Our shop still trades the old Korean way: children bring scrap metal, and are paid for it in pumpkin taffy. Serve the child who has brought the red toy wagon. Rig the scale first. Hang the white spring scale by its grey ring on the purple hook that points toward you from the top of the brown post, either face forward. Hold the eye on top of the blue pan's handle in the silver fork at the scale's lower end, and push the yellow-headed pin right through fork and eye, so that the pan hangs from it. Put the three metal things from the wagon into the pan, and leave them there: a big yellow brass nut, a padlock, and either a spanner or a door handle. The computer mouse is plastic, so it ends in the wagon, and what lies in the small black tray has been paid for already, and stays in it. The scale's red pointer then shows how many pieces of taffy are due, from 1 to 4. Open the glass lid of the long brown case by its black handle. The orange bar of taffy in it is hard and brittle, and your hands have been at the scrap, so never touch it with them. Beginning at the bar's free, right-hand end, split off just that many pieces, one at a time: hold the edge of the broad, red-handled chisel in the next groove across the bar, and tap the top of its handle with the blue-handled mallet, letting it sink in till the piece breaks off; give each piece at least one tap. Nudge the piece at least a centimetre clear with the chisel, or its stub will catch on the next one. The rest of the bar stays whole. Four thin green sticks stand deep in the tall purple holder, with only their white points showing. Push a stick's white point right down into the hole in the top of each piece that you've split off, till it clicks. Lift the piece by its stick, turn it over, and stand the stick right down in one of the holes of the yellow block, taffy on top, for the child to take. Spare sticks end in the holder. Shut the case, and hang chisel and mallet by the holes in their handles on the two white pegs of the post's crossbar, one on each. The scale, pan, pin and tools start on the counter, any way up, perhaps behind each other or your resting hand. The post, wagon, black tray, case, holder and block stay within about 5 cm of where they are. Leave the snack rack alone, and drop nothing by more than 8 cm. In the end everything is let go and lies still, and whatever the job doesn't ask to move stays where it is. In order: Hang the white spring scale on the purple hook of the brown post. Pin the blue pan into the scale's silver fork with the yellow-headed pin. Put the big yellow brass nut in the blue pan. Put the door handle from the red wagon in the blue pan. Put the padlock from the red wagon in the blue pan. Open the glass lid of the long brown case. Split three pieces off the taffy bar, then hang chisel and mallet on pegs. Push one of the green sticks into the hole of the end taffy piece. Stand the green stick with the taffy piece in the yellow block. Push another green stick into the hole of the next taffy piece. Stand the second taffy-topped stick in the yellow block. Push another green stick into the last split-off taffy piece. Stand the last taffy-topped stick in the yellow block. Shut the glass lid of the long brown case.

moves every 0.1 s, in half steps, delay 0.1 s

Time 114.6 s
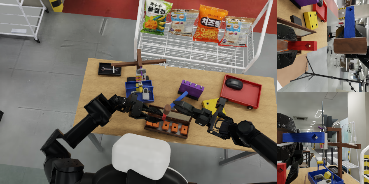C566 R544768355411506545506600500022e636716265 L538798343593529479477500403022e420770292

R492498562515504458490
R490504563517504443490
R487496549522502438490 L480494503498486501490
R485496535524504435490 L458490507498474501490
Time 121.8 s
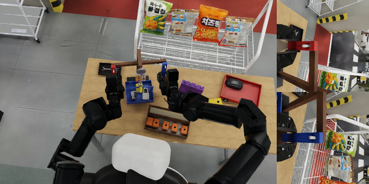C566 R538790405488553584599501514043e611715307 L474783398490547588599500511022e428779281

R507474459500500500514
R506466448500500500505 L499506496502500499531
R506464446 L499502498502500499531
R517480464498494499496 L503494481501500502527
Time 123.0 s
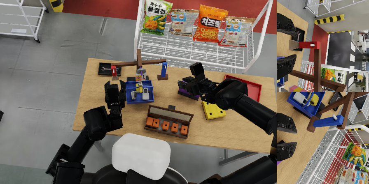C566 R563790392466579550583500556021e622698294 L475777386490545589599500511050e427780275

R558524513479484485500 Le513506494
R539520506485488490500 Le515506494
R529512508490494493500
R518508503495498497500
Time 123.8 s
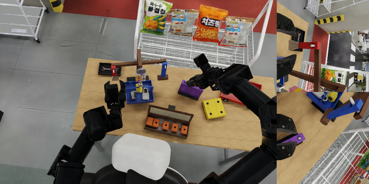C566 R571794394468587537577501564020e615695301 L475777386490545589599500511050e428781274

R504502499
R504502499
hold
hold
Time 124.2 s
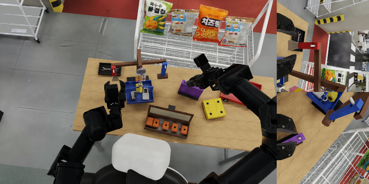C566 R571794393468587537577501564020e615695301 L475777385490545589599500511050e428781274

hold
hold
hold
hold
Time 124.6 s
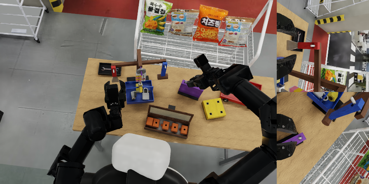C566 R571794393468587537577501564020e615695301 L475777385490545589599500511050e428781274

hold
hold
hold
hold
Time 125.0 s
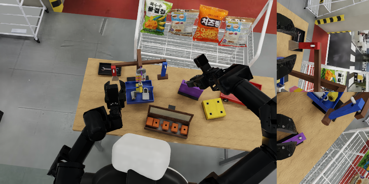C566 R572795393468587537577501564020e615695301 L475777385490545589599500511050e428781274

hold
hold
hold
hold
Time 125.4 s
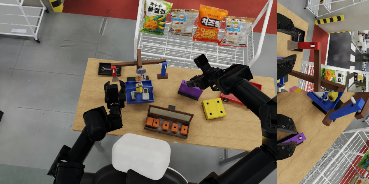C566 R572795393468587537577501564020e615695301 L475777385490545589599500511050e428781274

hold
hold
hold
hold
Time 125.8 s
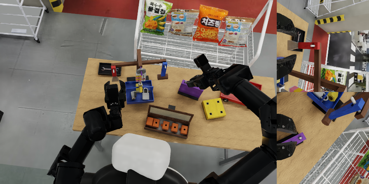C566 R572795393468587537577501564020e615695301 L475777385490545589599500511050e428781274

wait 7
R496512507
R492526515
R489534511
R490532509
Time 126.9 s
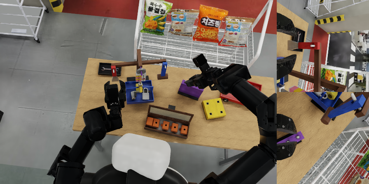C566 R570798396468587537577501564020e613697303 L475777385490545589599500511050e428781274

R491528511
R490526509
R493514504498502501480
R496506501498502501480
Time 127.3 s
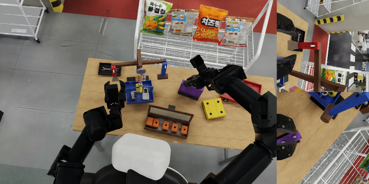C566 R569803397468587537577501563014e611699306 L475777385490545589599500511050e428781274

R498502501500500500487
R499502498500500500495
R499502498500500500495
R499502498500500500495
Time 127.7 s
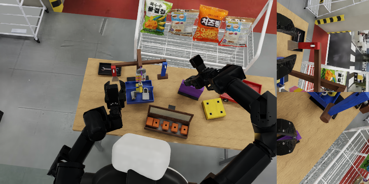C566 R569802397469587537577501563007e611699306 L475777385490545589599500511050e427781273

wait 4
R500484500 L520498488506510492500
R500466500 L538494479513518486500
R499448502 L560496454518532483492
R499444502 L580490438525544478492
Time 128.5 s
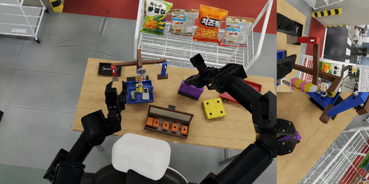C566 R569797397469588537577501563007e611696305 L483774382507536593599489497049e421779266

R499430502 L586492422527550476488
R496416501 L592492414525554477491
R497410503 L590490413523556477488e451466437
R497412503 L587488416523558477491e469474457
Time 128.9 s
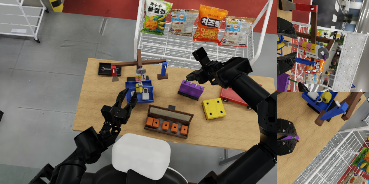C566 R569782397469588537577501563007e612690302 L503768366549509587586476454037e408773252

R497430497499502504494 L574490421521558478488
R494446493498502507494 L571488426518558476491
R490458463493508527494 L565488434516558477491
R483456440490514544494 L561484442516560477494
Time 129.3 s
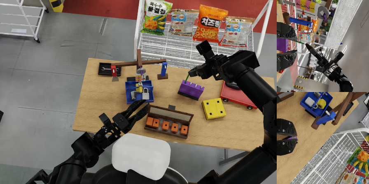C566 R567770394462585536578510561007e615687296 L519763348582485556551473418025e405771252

R492462419484518556494 L550480455516558475500
R486462406483518565494 L546480464514556475500e550532561
R496472404483520567494 L535484476511546478500e553530558
R499480407483520567494 L525486487509538481500
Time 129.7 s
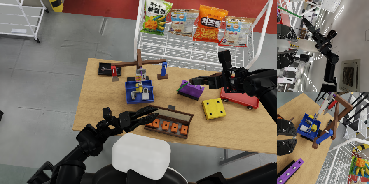C566 R566763376432565535572551546007e629695279 L529758338592465516508477403022e412776262

R501488406482520569494 L517492493507528488500
R503494408482520569494 L513494501504518491500
R503496412481520567494 L506498500501508496500
R501498415481520567494 L503502503
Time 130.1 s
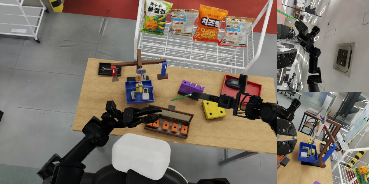C566 R566759355412524542537589527007e637710255 L531757337591458501492480402022e418778269

R496496418483520567494
R491496422483518567494
R484494436486514556494
R484498449488512545494
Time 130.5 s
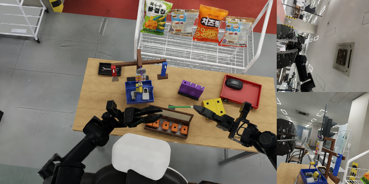C566 R565758342414493551501599516007e637717243 L531757337591458501492480402022e418778269

R486492464493508533494
R489498474494506522494
R495496489497504511494
R498500494
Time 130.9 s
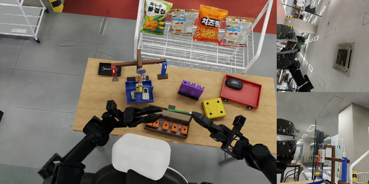C566 R563757337419480555485598513007e637719238 L531757337591458501492480402022e418778269

hold
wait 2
L517492501500496500500
L534486503499492498500
L545476496
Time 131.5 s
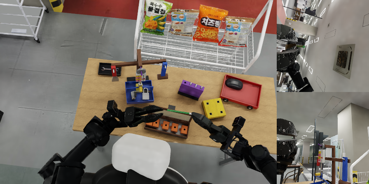C566 R563756337419480556484598512007e637719237 L534756338591458505496480402022e420779270

L545476496
L539476498
L532480497
L518488497500500500478
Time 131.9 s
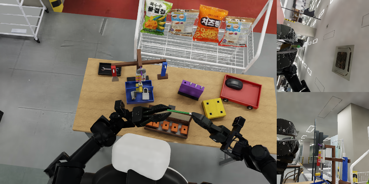C566 R563756337419480556484598512007e637719237 L542753338590458505496479402022e424780271

L506494498500500500478
L501496498502502499485
L501498498500500500494
L502500499500500500494
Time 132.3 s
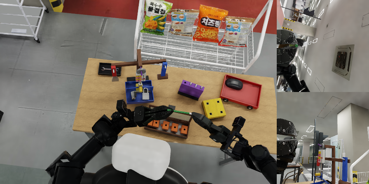C566 R563756337419480556484598512007e637719237 L543752338590458505496480402007e425780271

L501500498500500500494
L499500498
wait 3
R500502500500500500516
R500502500500500500516
R500500500500500500514
R501500502500500500507
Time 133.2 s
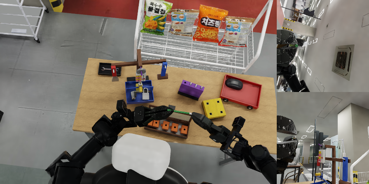C566 R563757336419480555484598512020e637719238 L543752338590458505496479402007e425780271

hold
hold
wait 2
R516504491
R532506481
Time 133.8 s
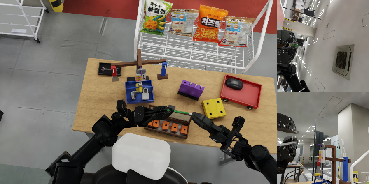C566 R564757336419480555484598512022e636719236 L543752338590458505496479402007e425780271

R546510473
R550510472
R540510479
R527506486
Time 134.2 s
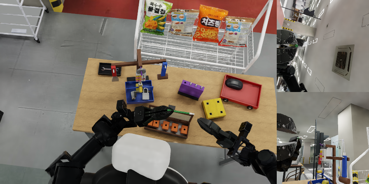C566 R573759330419480555484598512022e635720232 L543752338590458505496479402007e424780273

R514502492 L515512502504504513494
R506500498 L530524504506506529494
L546532502513512548494
L556540493517520562494
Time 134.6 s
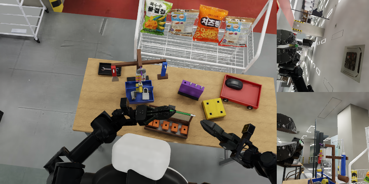C566 R574759329419480555484598512022e635720231 L549759338598479499495481402007e423776281

L554538493522522564494
L552538492525524566494
L549544490526526565494
L547544491528528563494e579422621
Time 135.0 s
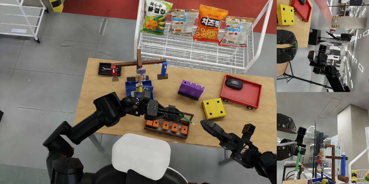C566 R574759329419480555484598512022e635720231 L559771336594529483485491402007e427764304

L544558494528528563494e597412610
L543564496528528563494
L535564499526526555494
L530558502525522547494
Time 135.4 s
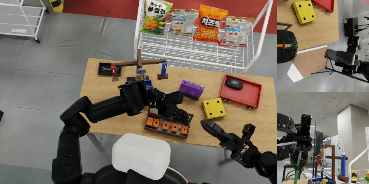C566 R574759329419480555484598512022e635720231 L568785334565572476466499406007e447746323

L516556506518514534494
L510544506512510522494
L500542508505502511494
L501536502
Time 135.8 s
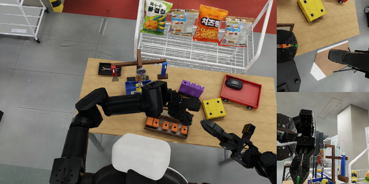C566 R574759329419480555484598512022e635720231 L570794335553582478461500408007e457739327

L499524502
L498512501
L499502504
L499502504
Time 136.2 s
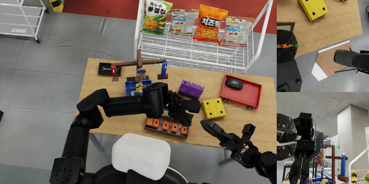C566 R574759329419480555484598512022e635720231 L570796335553582478461500408007e457740327

L499502504
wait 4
L499506502
L497510503498500499494
L495514504
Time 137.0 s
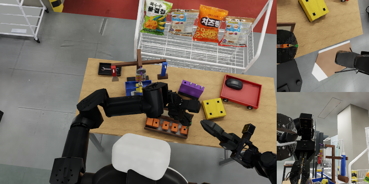C566 R574759329419480555484598512022e635720231 L570796336553582478461500408007e457740327

L492516502498500499494
L495510497
L495508497
L499502496
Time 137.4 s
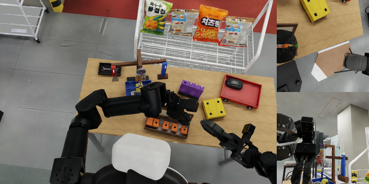C566 R574759329419480555484598512022e635720231 L569798336554581477461500408007e456741326

L499502496
L499502496
L499502496
L499502496
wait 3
L501508498
L501516496
L499514498
L501514502
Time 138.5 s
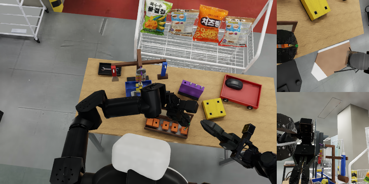C566 R574759329419480555484598512022e635720231 L569800335554581477461500408007e456742326

L501518504
L501514502
L500514500
L500520500
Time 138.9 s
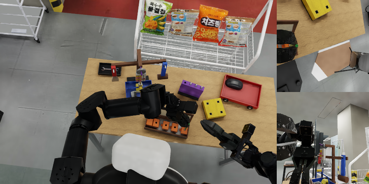C566 R574759329419480555484598512022e635720231 L569802335554581477461500408007e456743325

L498518501
L495524504e499496502
L497518503e499494502
L495522504
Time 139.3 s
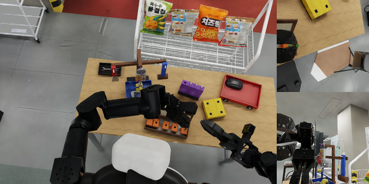C566 R574759329419480555484598512022e635720231 L570804335555580476460500408007e456743325

L493528504
L491534505
L500500500500500500494
L500500500
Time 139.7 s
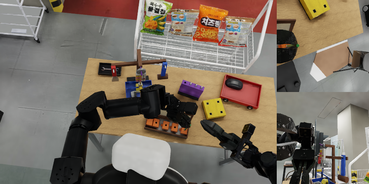C566 R574759329419480555484598512022e635720231 L570804335556579476459501409007e456743325

L498504501
L499504502
L499504502
R499498498495502512500 L499482502
R499496496487502522500 L499460502
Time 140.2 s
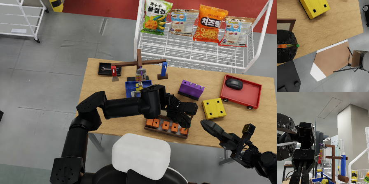C566 R574758329420478556481597512022e635720232 L570803334555580476460500408007e456742326

R496500493479502535500 L503436503
R495496491475504546500 L505424503
R495502489476504542500 L498422501501504483494
R495504489479502535500 L490420501502508468494
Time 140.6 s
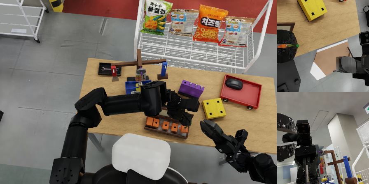C566 R574757328430465563454589498022e636720236 L570790334558578475458502409007e451740327

R496502493484502525500 L472412504501510452494
R495502495488500518500 L468394496502512439494
R497500497494500510500 L468398496505508436494
L476404494509504435494
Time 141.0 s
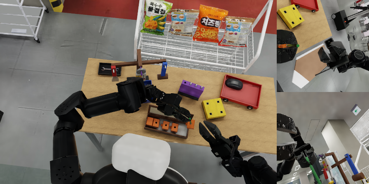C566 R573757327436461566442581491022e637719239 L564769334582549472456523413007e433747321

L488422493514498440494
L494434493517496443494
L499448490518496453494
L501466498519492464494e499544459
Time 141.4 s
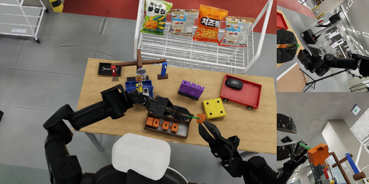C566 R573757327436461566442581491022e637719239 L563754332596515476472550418007e423757311

L498472501516494477494e500530471
L494474502510496485494
L495478505506496490494
L499492502
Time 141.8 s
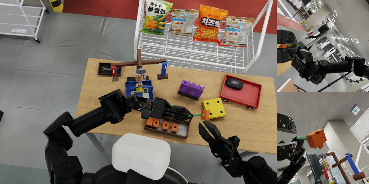C566 R573757327436461566442581491022e637719239 L563750332598505480481560422007e423761307

L499496502
L499494502
L501494502
L501494502
L501494504
L501494502
L501496502
L501494502
L501494504
L501494504
L501494504
L501494502
L501494502
L501496502
L501496502
L501496502
L501496502
L501496502
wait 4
R489494513504500499500
R478490527506500500500
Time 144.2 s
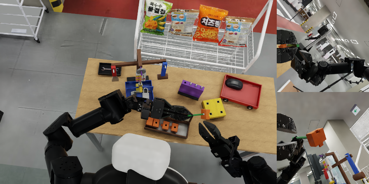C566 R572757328436461566442581492022e637719241 L562749332598505481482560422006e423762306

R469482531
R467482530
R473482524
R476484519
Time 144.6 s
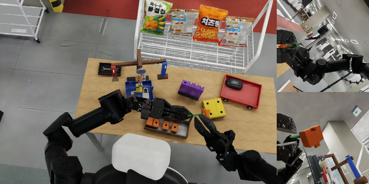C566 R567754334436459566441581493022e638718247 L562749332598505481482560422006e423762306

R486490510502500499479
R495494504502498499479
R501498502500498500485
R498500501499498498495
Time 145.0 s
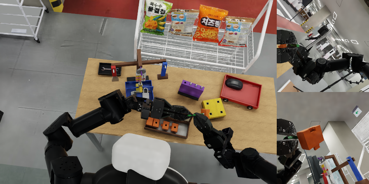C566 R566753335437459565441581494007e638717248 L562749332598505481482560422006e423762306

R498498501499500498495
R498498499499500498495
R498500499
R498500501
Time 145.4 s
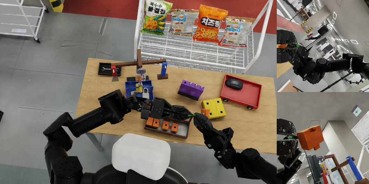C566 R566753335436460566442581494007e638718247 L562749332598505481482560422006e423762306

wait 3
L500500500500500500516
L500500500500500500516
L500500500500500500513
L499502502501500502506
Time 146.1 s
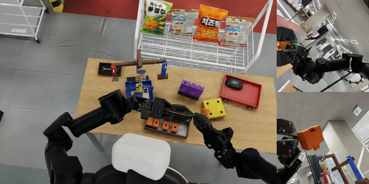C566 R565753335436460566442581493007e638718248 L563749332598504481482560422019e423762306

hold
hold
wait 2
L480502503
L463500508
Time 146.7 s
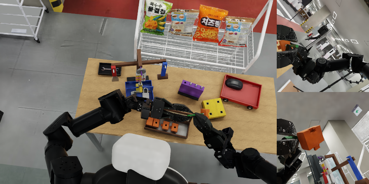C566 R565753335436460565442581493007e638718248 L561749332598505480481561423020e421761306

L447500513
L443500512
R513512511504498486495 L455502510
R527526524511498472495 L471502506
